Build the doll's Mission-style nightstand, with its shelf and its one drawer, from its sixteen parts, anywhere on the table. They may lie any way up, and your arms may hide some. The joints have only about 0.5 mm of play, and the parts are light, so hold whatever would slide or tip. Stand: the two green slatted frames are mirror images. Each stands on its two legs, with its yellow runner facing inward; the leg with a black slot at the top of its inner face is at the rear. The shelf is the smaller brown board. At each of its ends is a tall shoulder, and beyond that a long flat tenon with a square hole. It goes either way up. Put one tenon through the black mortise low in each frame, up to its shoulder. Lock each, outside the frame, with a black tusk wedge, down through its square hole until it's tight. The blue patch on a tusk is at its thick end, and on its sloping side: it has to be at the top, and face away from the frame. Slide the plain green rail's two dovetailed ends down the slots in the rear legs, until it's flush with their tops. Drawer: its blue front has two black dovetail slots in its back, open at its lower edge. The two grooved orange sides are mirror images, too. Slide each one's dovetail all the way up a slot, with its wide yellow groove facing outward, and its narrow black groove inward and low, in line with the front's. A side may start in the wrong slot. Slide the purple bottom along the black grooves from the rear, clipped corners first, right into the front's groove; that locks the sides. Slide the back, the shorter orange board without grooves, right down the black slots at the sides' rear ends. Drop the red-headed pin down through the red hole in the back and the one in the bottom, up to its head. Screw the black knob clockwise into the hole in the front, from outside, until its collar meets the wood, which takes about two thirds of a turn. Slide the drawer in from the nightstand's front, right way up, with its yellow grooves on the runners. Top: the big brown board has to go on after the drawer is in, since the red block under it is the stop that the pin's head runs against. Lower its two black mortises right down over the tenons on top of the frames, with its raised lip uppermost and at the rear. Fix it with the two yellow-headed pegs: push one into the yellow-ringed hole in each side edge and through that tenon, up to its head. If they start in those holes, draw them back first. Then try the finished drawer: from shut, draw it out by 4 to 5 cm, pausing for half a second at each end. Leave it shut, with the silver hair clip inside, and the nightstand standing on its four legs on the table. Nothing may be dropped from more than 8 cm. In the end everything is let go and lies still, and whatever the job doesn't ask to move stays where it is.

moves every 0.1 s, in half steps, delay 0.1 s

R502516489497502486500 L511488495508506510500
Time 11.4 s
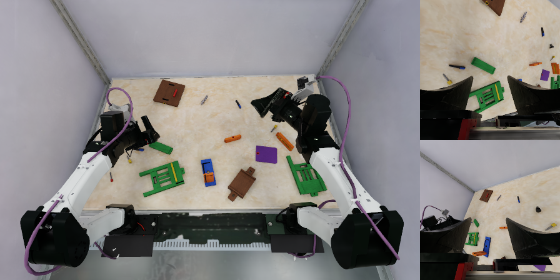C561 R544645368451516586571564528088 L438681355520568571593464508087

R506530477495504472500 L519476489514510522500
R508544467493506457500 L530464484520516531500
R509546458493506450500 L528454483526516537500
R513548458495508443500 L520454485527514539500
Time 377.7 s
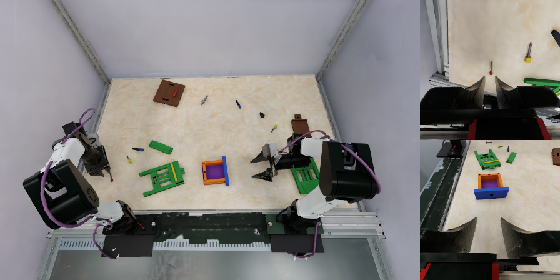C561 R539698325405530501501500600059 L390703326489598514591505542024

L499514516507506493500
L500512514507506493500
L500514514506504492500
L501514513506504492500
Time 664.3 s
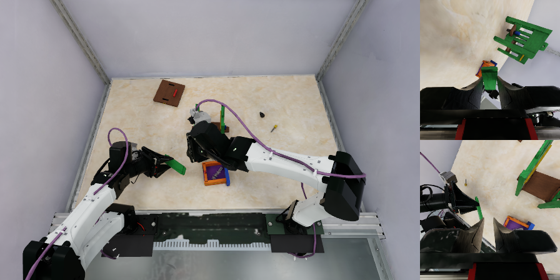C561 R479671334439563548578538550022 L461688331557557559528419552033

R434484501493460529500 L517472511514504486490
R443478495498468528500 L513480509512504489490
R451472498504476527500 L511486505510504492490
R457470500506482523500 L511488505510502492490
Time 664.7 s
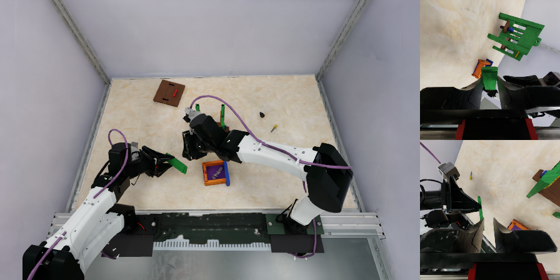C561 R475675334432564536571545555022 L462686332559554560525417550033

R464478503505486521500 L509490504507502493490
R469486503505488518500 L507490504508502496490
R472492503505488518500 L504488505507502497490
R474494502504488515500 L502492504
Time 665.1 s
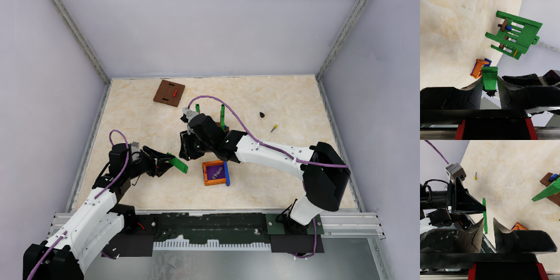C561 R472675334428561534567548557022 L463685332561550561523415547033

R477494502504490515500
R480492501504490512500
R483488501504492512500
R484488502504492512500
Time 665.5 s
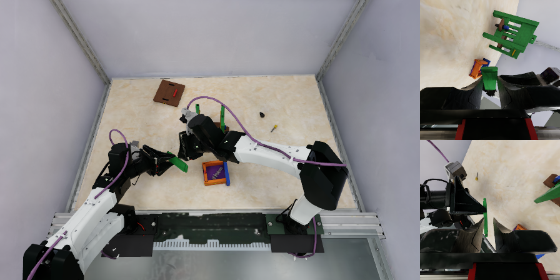C561 R471676334427560533566548558022 L463684333561549562523414546033

R484488502504492512500
R484488502504492512500
R486488500505492511500
R489490502504494508500
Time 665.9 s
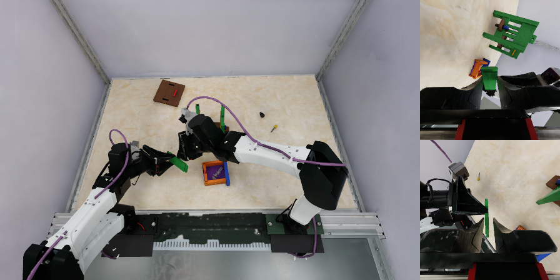C561 R470675333425558532564550559022 L463684333561549562523414546033

R493492503504498505500
R496496502
hold
hold
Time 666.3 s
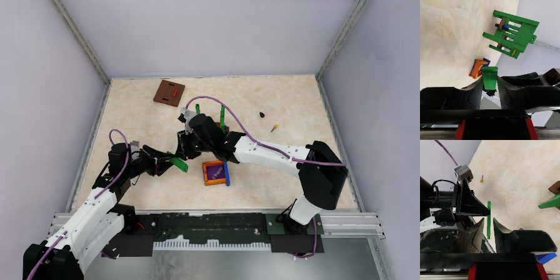C561 R468674334423555531561551561022 L463684333561549562523414546033

hold
hold
hold
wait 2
R504502501
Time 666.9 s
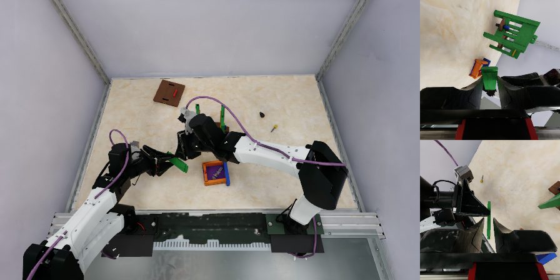C561 R468674334423555531561551561022 L463685332561550561523414546033

hold
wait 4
R497508493
R494516487
R491524484
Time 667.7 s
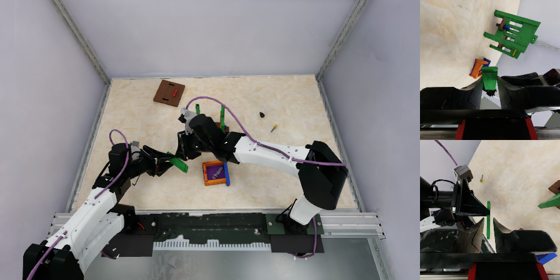C561 R469675333423556531561550561022 L463685332561550561523415547033

R487520487
R480512487
R479506488501500506500
R482510488 L501496503
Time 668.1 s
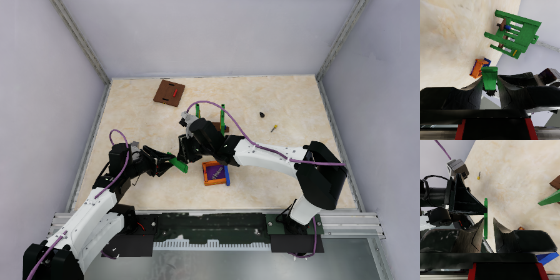C561 R469678332424557532562549561022 L463685332561550561523415547033

R483512486 L501496503
R481514485 L502494501
R481518482 L502494501
R482522481 L502494501
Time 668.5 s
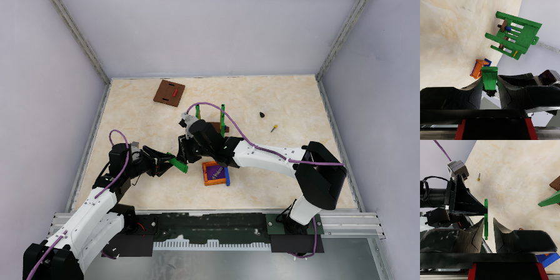C561 R469679332424556533562549561022 L462686332560551561523415548033

R485518483 L502492501
R485504490 L502492501
R486496496498500506500 L502494501
R486494496498500506500 L502494501
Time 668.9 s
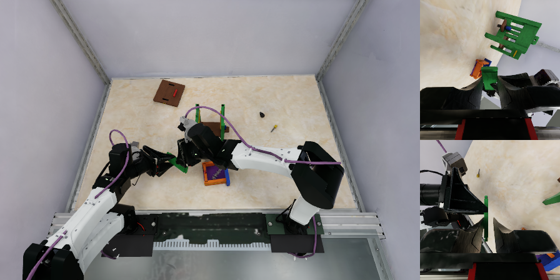C561 R468682331424557532562549561022 L463685332561551561523415547033

R487496494 L502496501
R487496494
R489498495
R492498494
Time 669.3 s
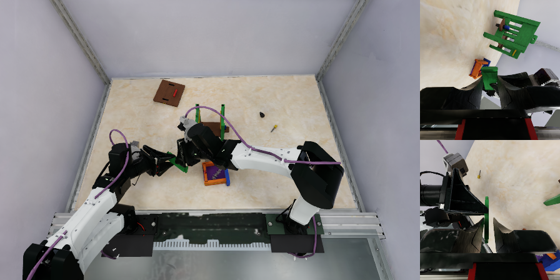C561 R467681330423556532562550561022 L463685332561550561523414546034

R497498498
hold
hold
hold
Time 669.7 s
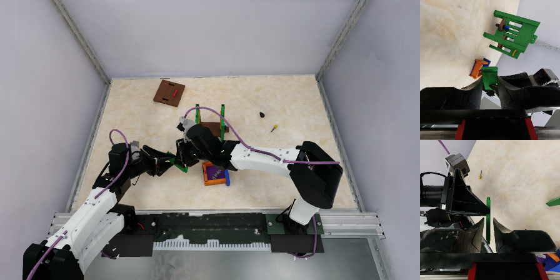C561 R467681330423555532561551561022 L463685332561550561523414546034

R500500500500500500478
R500500500500500500478
R500500500500500500487
R502500501501500498491
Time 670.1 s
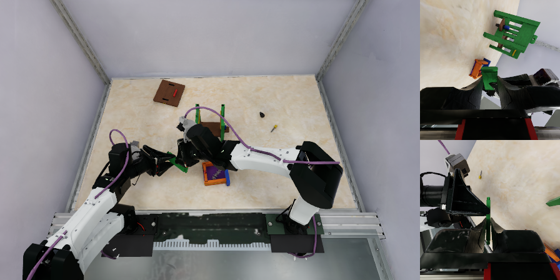C561 R467681330423555532561551561010 L463685332561550561523414546034

R502500501501500498491
R500500500500500500491
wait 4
L498500499500500500516
L498500499500500500516
L500500500500500500513
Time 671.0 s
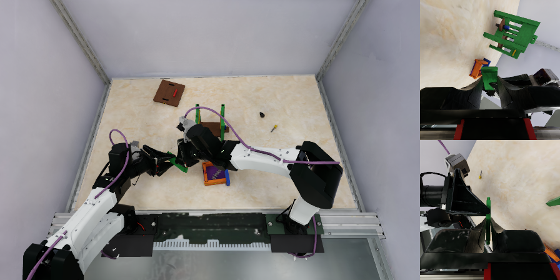C561 R467681330423555532561551561010 L463685332561550561523414546041

hold
hold
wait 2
L486494488
L477486480
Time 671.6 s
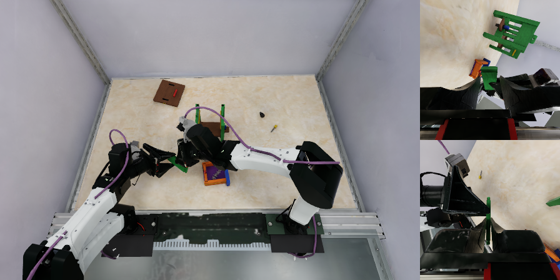C561 R467681330423555532561551561010 L463684332562549561523414546048

L472482474497498501500
L478490476
L485498473492504504500
L486506474492506504500
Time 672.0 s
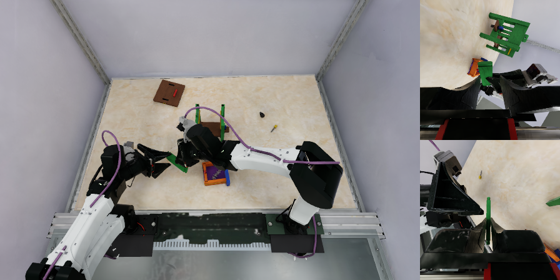C561 R467681330423555532561551561010 L460680330561547564521413544048

L483504474492504504500
L485500476495504504500
L488496475496504502500
L488496478496504502500
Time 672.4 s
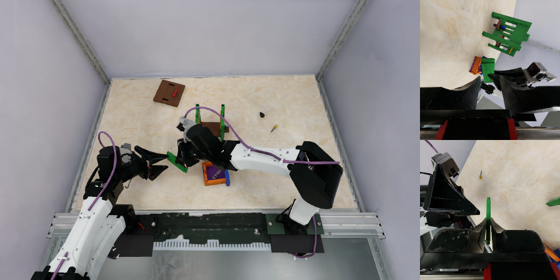C561 R467681330423555532561551561010 L457680328560548563521414546048

L488498478495504504500
L493502481495506504500
L497502486496506502500
L499506490496504502500
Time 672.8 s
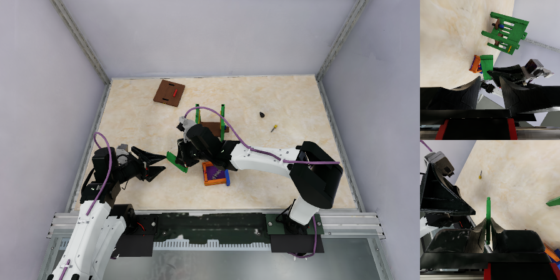C561 R467681330423555532561551561010 L456678327560548564522413545048

L498506492
L498506492
L498506492
L499504494
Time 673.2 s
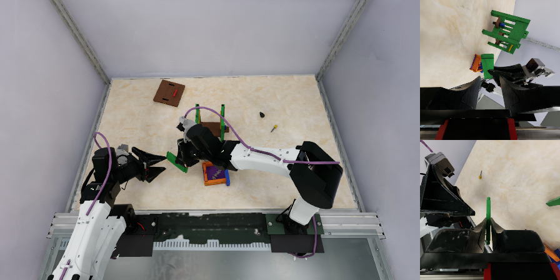C561 R467681330423555532561551561010 L456678326561548563522414545048

hold
hold
hold
hold
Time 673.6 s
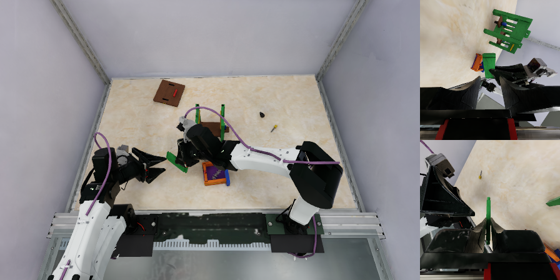C561 R467681330423555532561551561010 L456679325561550562523414546048

hold
R506474499 L502480508506506502500
R511450498 L506460516512510503500
R522426510506496499491 L508452524520514506500
R530398527512492501491 L510456528524516507500
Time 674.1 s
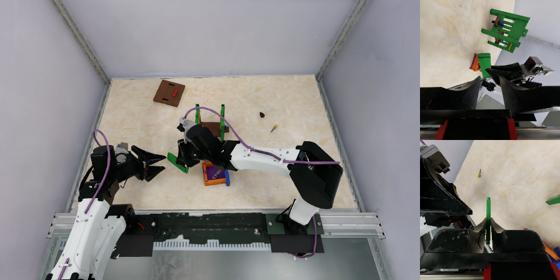C561 R468682329425559530563550560010 L456674327562548562525413542048

R532378543517488504491 L511466527526516508500
R538378554521480504491 L510468531529518507500
R544394556523476501491 L511464534533518508500
R545412547523470498491 L511464534533520508500
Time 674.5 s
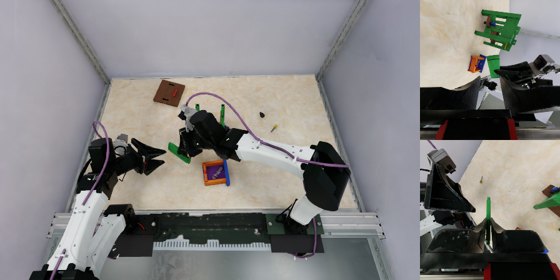C561 R471670336423555532561547564010 L457671330564546561530411535048

R546418546524466497491 L513464535536518507500
R545416547526464498491 L513466535538518508500
R543420548524464500491 L514466533538518508500
R542432552526462498491 L514466533538520508500
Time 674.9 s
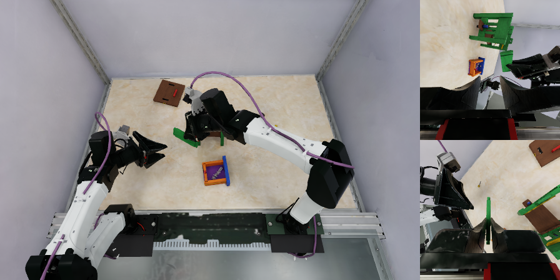C561 R478657348420552530553538576010 L457669336568541561536409521048

R540450551523460494491 L515466534538520508500
R539464550522460493491 L517468533538518508500
R540468551522458493491 L517470533539518510500
R543466551523456494491 L515470534539520510500
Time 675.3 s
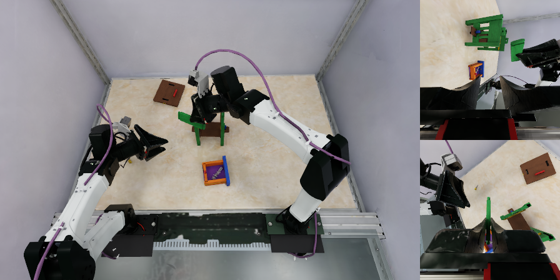C561 R483651359418551525543528586010 L459666340571536561540409507048

R540466544522458496491 L514472533538518508500
R541472547522458496491 L515474534539518510500
R544478546522456496491 L517476533539518510500
R538484540519460496491 L516476530538516508500
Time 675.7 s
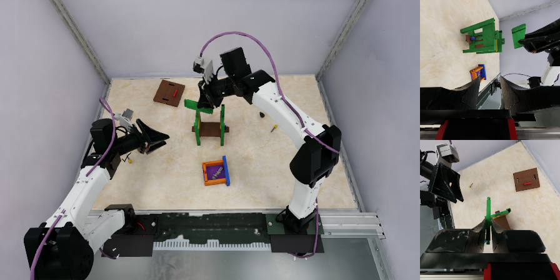C561 R489647371416551519531517594010 L460665345574531560544411492048

R539496538519460496491 L517476536542518509500
R545506537518460498491 L518476538545520511500
R540516537518460498491 L520478542550522512500
R537528532516462498491 L522480543552522513500
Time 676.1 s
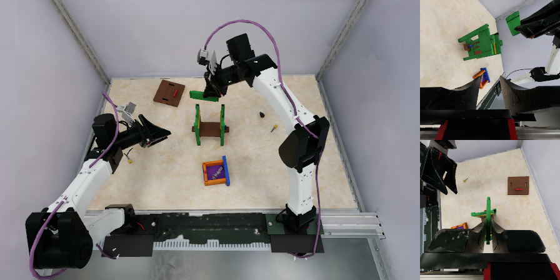C561 R494648383415551513518504598010 L461664351577526558547415476048

R528536509507470500491 L520482542554522512500
R517534492503476502491 L521482541554522512500
R509528479501482506491 L521484541554520512500
R502526479500484507491 L522484539554520512500
